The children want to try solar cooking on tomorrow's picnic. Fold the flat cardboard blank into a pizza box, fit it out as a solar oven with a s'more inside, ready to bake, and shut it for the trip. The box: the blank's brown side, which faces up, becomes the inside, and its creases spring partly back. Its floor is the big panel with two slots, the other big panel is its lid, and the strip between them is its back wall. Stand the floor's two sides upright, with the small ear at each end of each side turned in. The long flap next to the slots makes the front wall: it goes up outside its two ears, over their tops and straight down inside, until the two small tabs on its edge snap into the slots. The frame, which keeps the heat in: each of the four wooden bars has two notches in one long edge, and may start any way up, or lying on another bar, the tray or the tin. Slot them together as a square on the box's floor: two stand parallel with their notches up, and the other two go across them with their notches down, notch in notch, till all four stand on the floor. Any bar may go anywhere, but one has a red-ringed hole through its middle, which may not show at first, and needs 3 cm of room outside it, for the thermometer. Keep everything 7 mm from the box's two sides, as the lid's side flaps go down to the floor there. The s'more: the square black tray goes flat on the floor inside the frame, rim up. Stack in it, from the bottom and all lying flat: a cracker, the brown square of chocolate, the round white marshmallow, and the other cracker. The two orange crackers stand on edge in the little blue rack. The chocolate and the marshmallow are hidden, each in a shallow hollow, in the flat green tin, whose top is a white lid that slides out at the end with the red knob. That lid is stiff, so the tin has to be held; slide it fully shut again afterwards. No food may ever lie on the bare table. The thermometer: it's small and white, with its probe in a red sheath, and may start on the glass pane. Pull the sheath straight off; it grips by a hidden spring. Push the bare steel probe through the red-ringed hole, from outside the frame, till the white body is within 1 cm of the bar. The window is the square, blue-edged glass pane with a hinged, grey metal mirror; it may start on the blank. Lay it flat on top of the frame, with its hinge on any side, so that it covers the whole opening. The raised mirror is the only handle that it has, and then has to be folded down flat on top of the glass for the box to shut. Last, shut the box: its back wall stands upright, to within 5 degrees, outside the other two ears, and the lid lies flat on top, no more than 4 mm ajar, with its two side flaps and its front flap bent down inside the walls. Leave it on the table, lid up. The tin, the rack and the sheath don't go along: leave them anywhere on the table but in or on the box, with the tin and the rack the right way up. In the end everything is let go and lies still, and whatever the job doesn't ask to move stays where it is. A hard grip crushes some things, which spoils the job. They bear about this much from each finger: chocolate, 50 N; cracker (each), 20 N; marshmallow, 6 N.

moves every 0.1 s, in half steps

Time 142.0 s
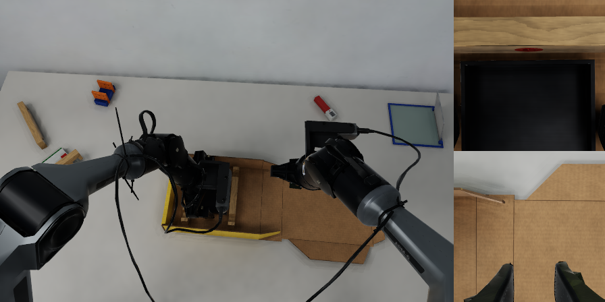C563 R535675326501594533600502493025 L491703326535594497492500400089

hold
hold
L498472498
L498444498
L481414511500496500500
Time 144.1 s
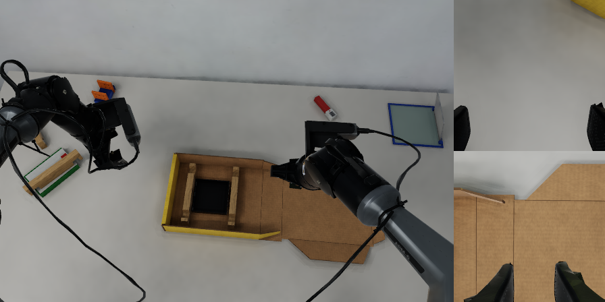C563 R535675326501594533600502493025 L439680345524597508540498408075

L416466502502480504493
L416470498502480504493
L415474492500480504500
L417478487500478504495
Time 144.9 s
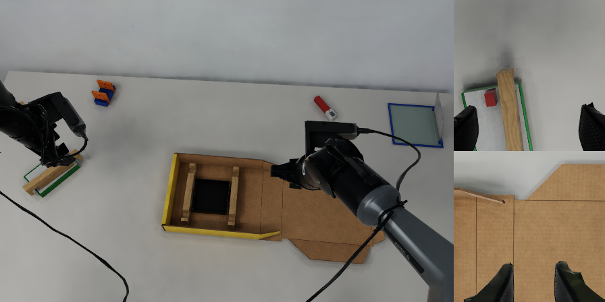C563 R535675326501594533600502493025 L412678344516598511562499421064

L463488484500490502500
L467490486500492502500
L469490488502492502500
L475488492502494502500
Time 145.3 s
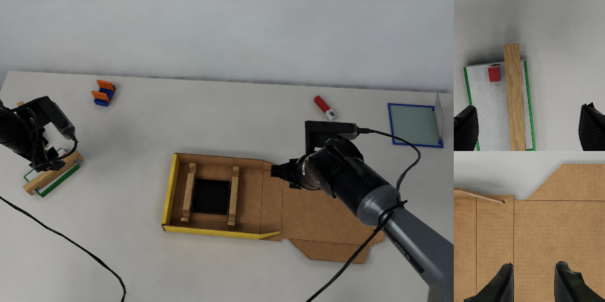C563 R535675326501594533600502493025 L406679341515598510566497425064

L480486493504496502500
L482486495504496504500
L484486497
L484486497504498502500
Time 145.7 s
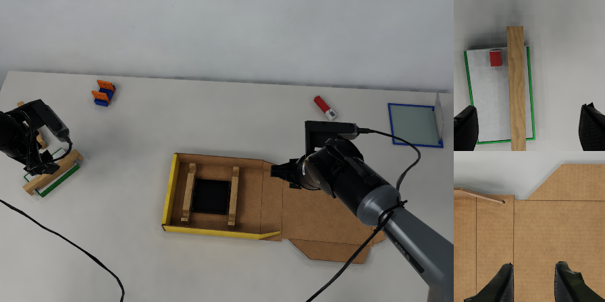C563 R535675326501594533600502493025 L404680340514599509569497427064

L484484499504496502500
L488484501
L494484502
L498484502
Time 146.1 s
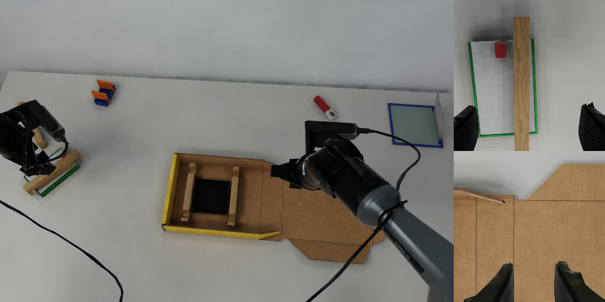C563 R535675326501594533600502493025 L402680339514599509570497429064

L500484504
L500484504
L500486502
L500490502
L500494502
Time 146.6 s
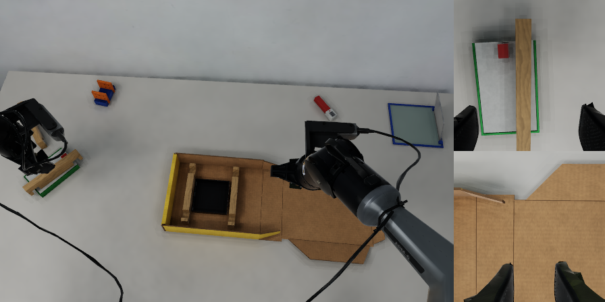C563 R535675326501594533600502493025 L402678339513598511570498429064

L500496502
hold
hold
L503526510502500502477
L505550516502500502477
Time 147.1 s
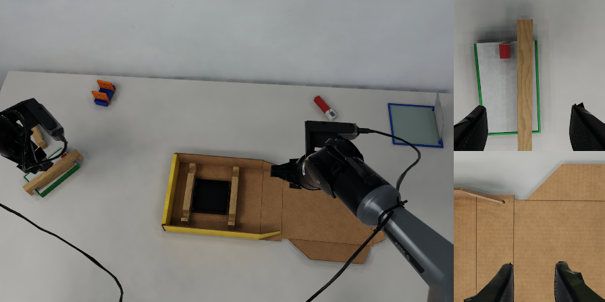C563 R535675326501594533600502493025 L401679340513598512570500429048

L507562518500500500489
L511568511496500498492
L512562505496500498493
L512552503
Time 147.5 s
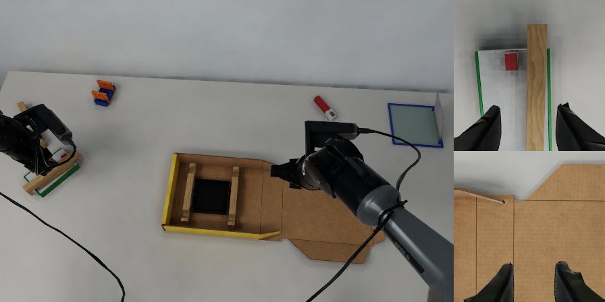C563 R535675326501594533600502493025 L402687342511599513571501429035

L512546501
L510534499
L510530497
L510530497
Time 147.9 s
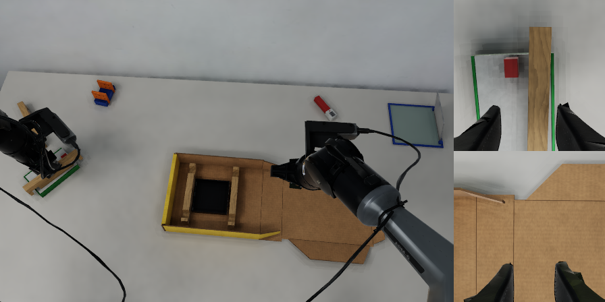C563 R535675326501594533600502493025 L402691343511599513571501429035

L510532497
L510534495
L512534495
L512528495
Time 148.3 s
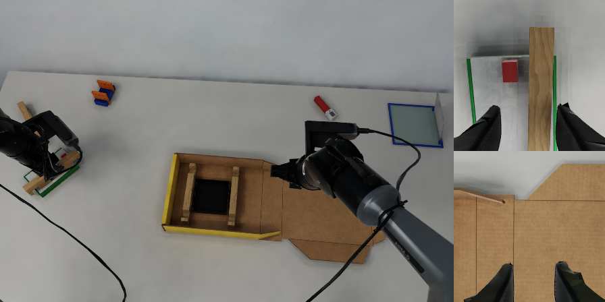C563 R535675326501594533600502493025 L402694343511598513571501429035

L510522495
L510518495
L510516493
L510516493
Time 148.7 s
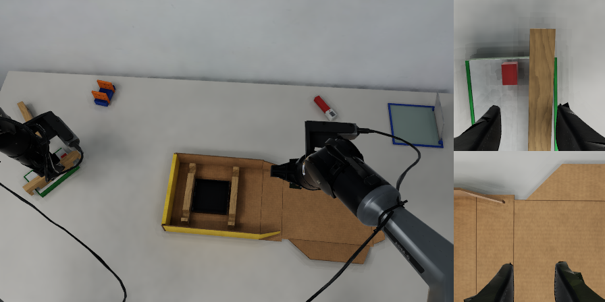C563 R535675326501594533600502493025 L402695343511598513571501429035

L510516493496500496472
L508512495498500498472
L506506498498500498486
L502504498500500500494
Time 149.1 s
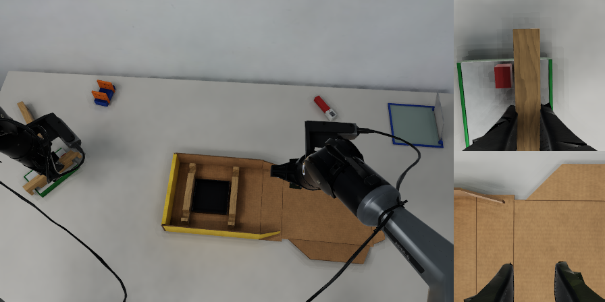C563 R535675326501594533600502493026 L403696343512598512571500429014

L502504498500500500494
L502504498500500500494
L502504498
L502504498
L502504498
L502504498
L502504498
L502504498
L502504498
L502504498
L502488498
L502474498
L518450501498506498490
L530426506500510500490
L553430513502516500490
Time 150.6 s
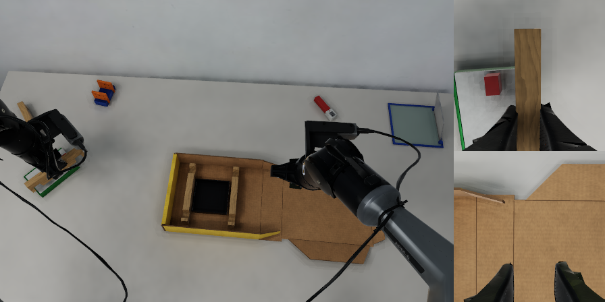C563 R535675326501594533600502493026 L407691343514598511568498426014

L567446516504520502490
L577462517502524502490
L555472512502516502490
L555472510502516502490
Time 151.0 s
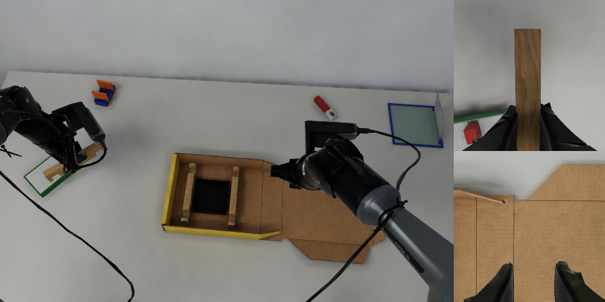C563 R535675326501594533600502493026 L419687345516598509558498418014

L563474508502518502490
L575472507502522502490
L554476504502516502490
L554478500502516502490
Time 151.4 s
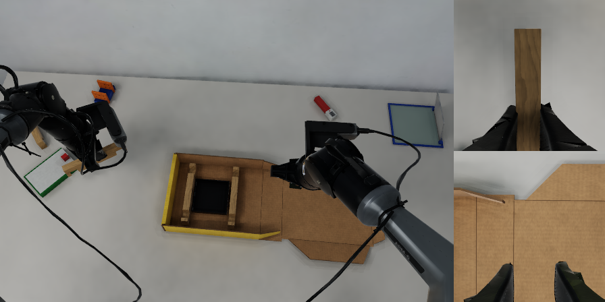C563 R535675326501594533600502493026 L431685345517598508548499412014

L562478498502518502490
L576474497502522502490
L556476498502516502490
L554478494500516502490
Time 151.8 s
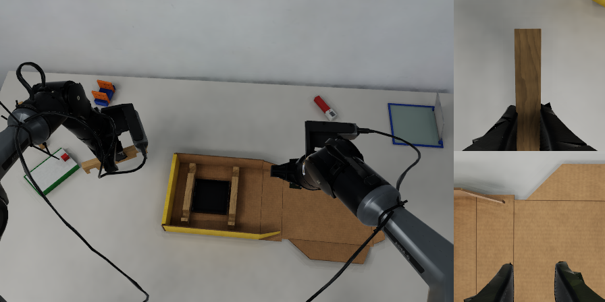C563 R535675326501594533600502493026 L443684344517598506537499407014

L559480490500518502490
L573478487500522502490
L553482490502514502490
L553480486502514502490
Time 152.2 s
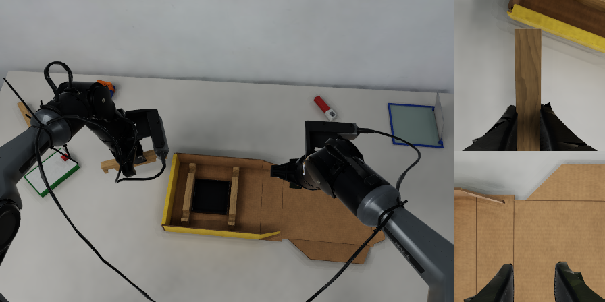C563 R535675326501594533600502493026 L454682341518598504526499403014

L559480482502516502490
L571476479502522502490
L553480484502516500490
L551480481500516500490
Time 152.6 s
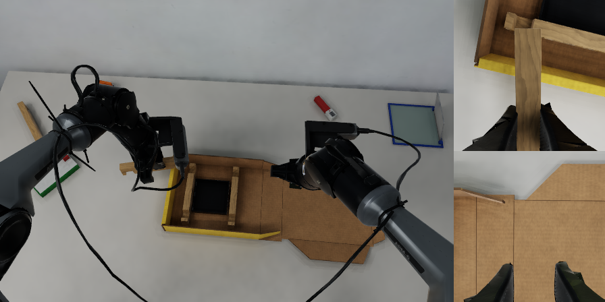C563 R535675326501594533600502493026 L465681337518598502515499401014

L557480476500516502490
L564478470502520502490
L551480477502514502490
L539482479502512502490
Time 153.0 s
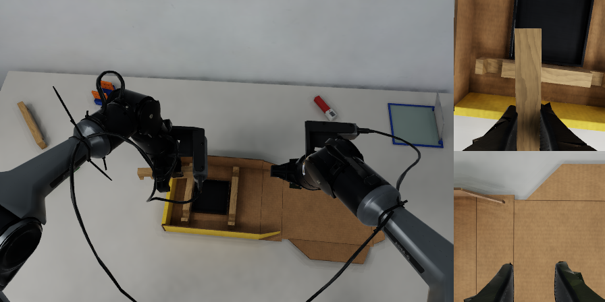C563 R535675326501594533600502493026 L475680331518598500504499400014

L533482484502510502490
L531482484502508500490
L525482486502508500490
L519484491
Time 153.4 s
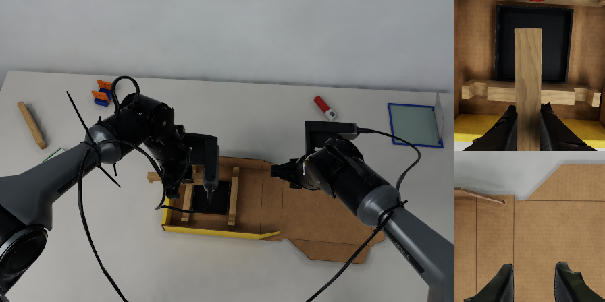C563 R535675326501594533600502493026 L480679328518598499498499400014

L516482495502504502490
L514482497
L514484497502504502490
L512486497
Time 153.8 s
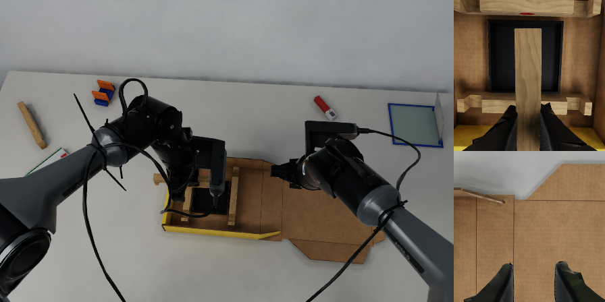C563 R535675326501594533600502493026 L483679326518598498494499400014

L512486495502504500490
L506486500
L502486504
L500486506
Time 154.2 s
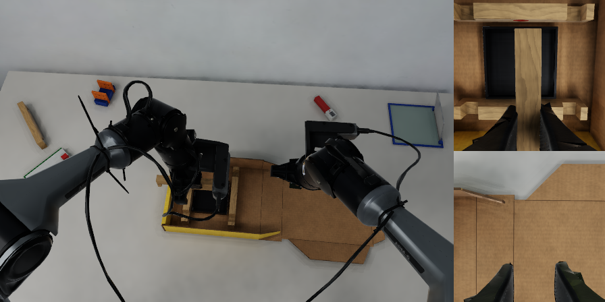C563 R535675326501594533600502493026 L484679325518598498493499400014

L498486506
L498486506
L498486506
L498488504
L498492504
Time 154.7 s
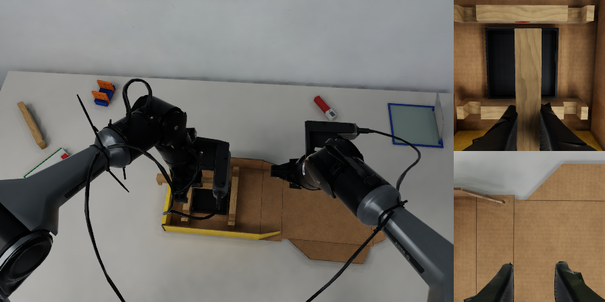C563 R535675326501594533600502493026 L485678325518598498492500400014

L498494502
L498496502
L498496502
L500496502
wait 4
L513512477500500496490
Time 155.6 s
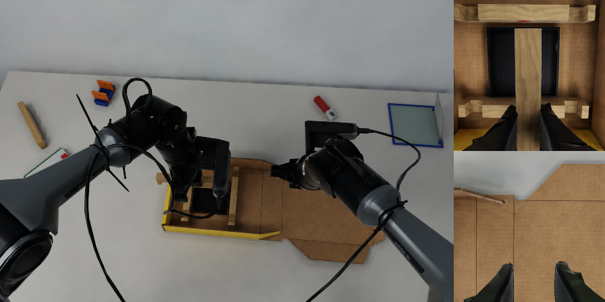C563 R535675326501594533600502493026 L484677325518598498493500400014

L525522456499500492490
L525524452497500492490
L531528456497500490490
L529526460499500490490
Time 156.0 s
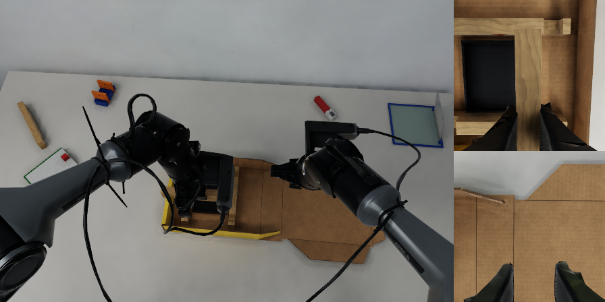C563 R535675326501594533600502493026 L487680319520598497492499400014

L526526462499500490490
L524524466499500490490
L518518475499498492490
L513518485
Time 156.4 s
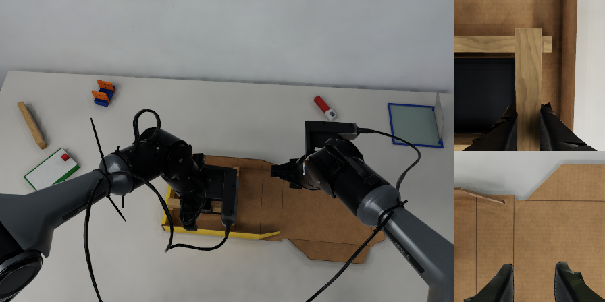C563 R535675326501594533600502493026 L490683314524597497492499400014

L507520489
L505522492
L505524492
L505526492
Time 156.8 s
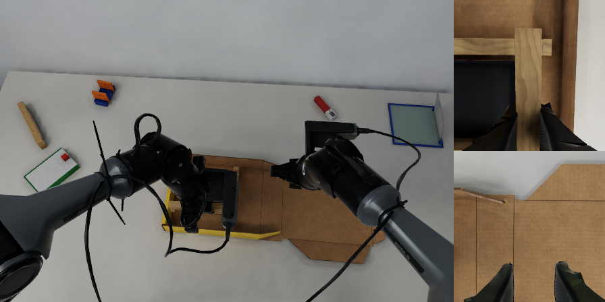C563 R535675326501594533600502493026 L490685314525597499494500400014

L505528492
L505526492
L503522492
L503518492
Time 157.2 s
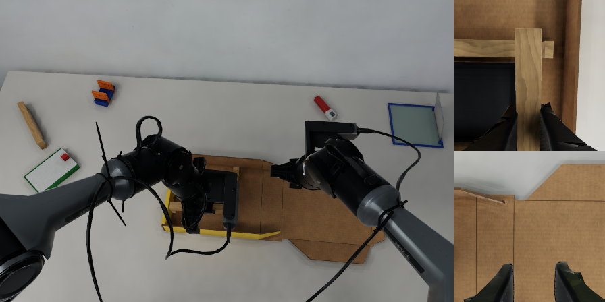C563 R535675326500594533600502493026 L491686314526597499494501400014

L501518492
L501518492
L501518492
L501514492
L502508496
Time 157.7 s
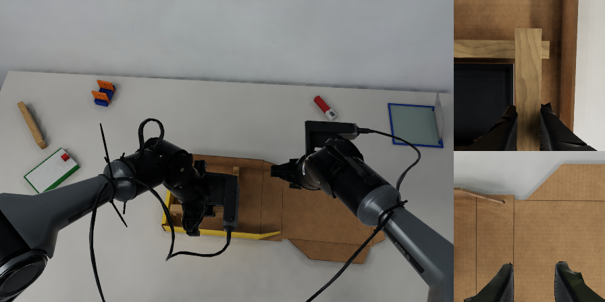C563 R535675326500594533600502493026 L491688313526597498493500400014

L502504498
hold
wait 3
L504502502
L510504501
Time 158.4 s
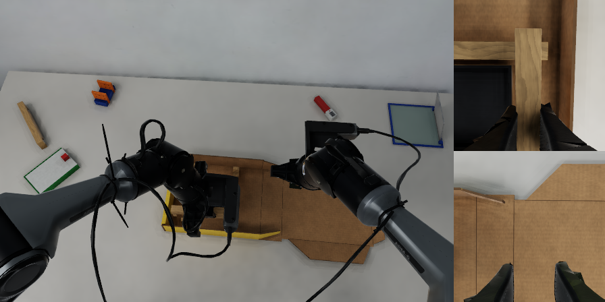C563 R535675326500594533600502493026 L491689313525597497493499400014

L512504503
L510504505
L509502507
L507502508
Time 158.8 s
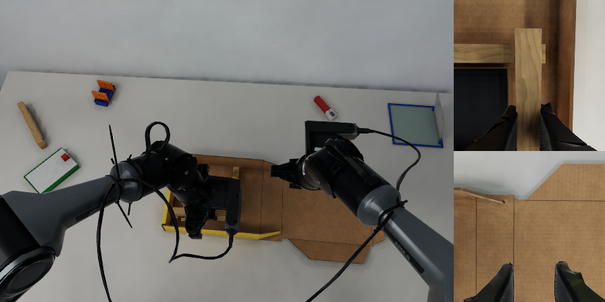C563 R535675326500594533600502493026 L492690312525597497492498400014

L507504508
L504502506
L504502504
L502502504
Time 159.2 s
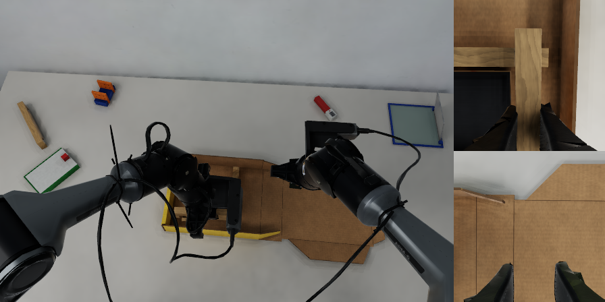C563 R535675326500594533600502493026 L492690313526597497493499400014

L502502504
L502502504
L500502504
L500502504
L500502504
hold
L500500500
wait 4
L498498500
L498494500
L498490500
L500488500
L496472504
L492456507
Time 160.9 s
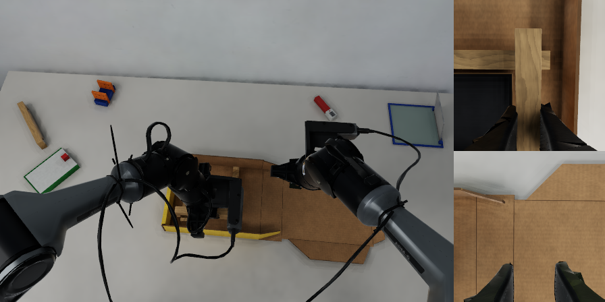C563 R535675326500594533600502493026 L493690313526597498493500400014

L474430530502500504490
L457408547503500508490
L442394564505500510490
L436390564505502510490
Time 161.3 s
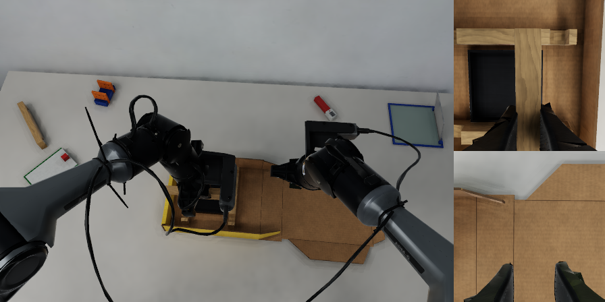C563 R535675326500594533600502493026 L488678322522597500493501400014

L454422539503502508490
L473452514
L488474497
L492480495
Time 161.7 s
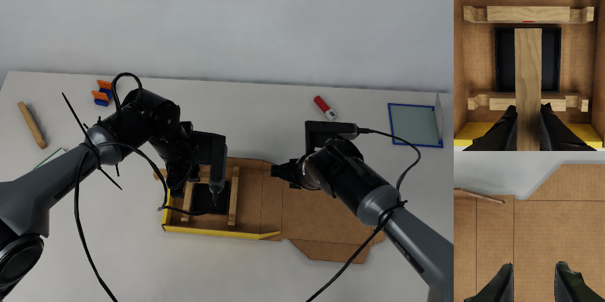C563 R535675326500594533600502493026 L484673326520598500493501400014

L494480494
L494480496
L496482498
L498486498
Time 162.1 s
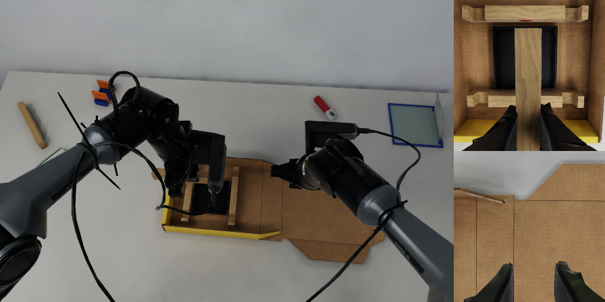C563 R535675326500594533600502493026 L483671325519598500492501400014

L498492500
hold
hold
hold
L515518483500500496490
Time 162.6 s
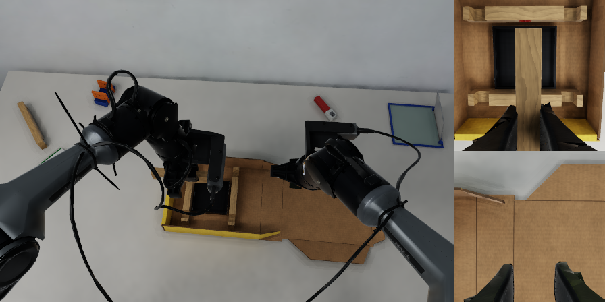C563 R535675326500594533600502493026 L483670325520598500492501400014

L530536466500502494490
L539552451497500492490
L545556449495500490490
L536542462495498492490
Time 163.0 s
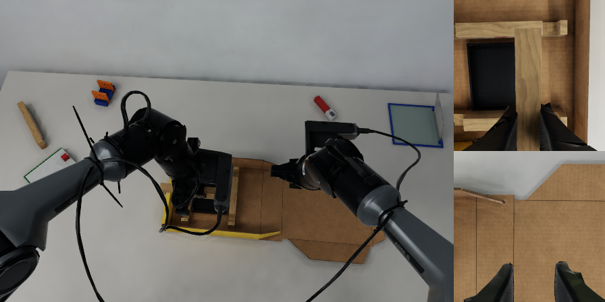C563 R535675326500594533600502493026 L487677318522598498489501401014

L528536470497496492490
L524534474498496494490
L522536474498496494490
L521532477496496496490
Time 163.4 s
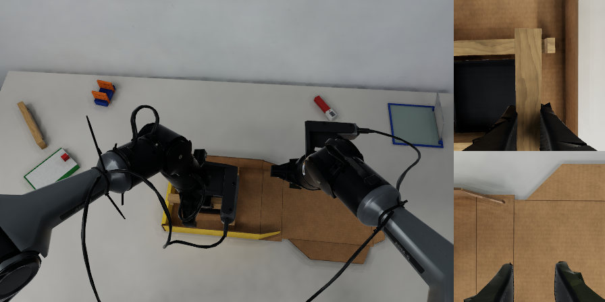C563 R535675326500594533600502493026 L490681315524597498489501401014

L515526483
L509526487
L505532490
L503536492
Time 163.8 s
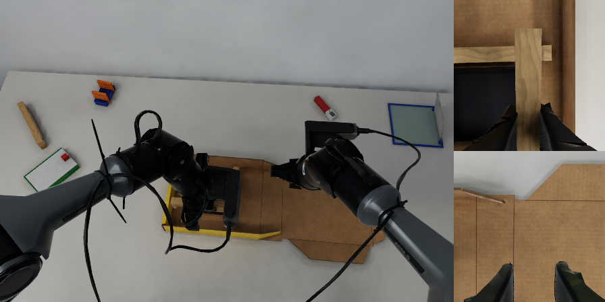C563 R535675326500594533600502493026 L492683314526597499490501401014

L503536492
L503536492
L503530492
L503526492
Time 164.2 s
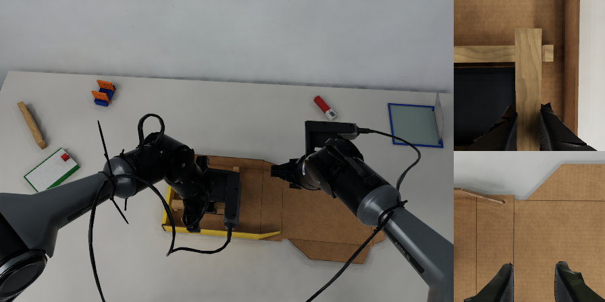C563 R535675326500594533600502493026 L492685314526597498491501400014

L503520490
L503520490
L503518490
L503518492
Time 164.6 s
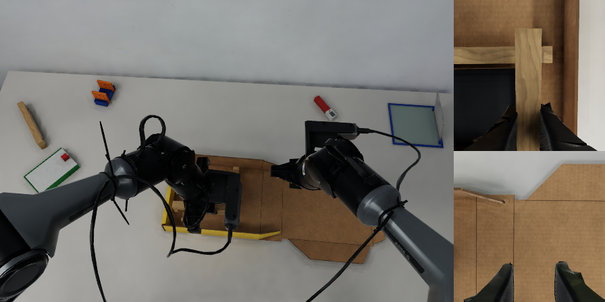C563 R535675326500594533600502493026 L492686314526597498491500400014

L501514492
L500510496
L500504498
hold
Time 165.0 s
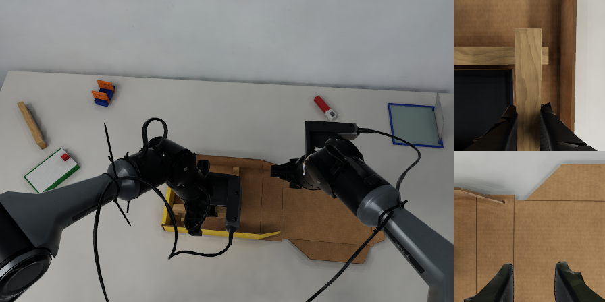C563 R535675326500594533600502493026 L492688313525597497492499400014

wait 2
L502502500
L506506500
L504510500
L502512500
L502512500
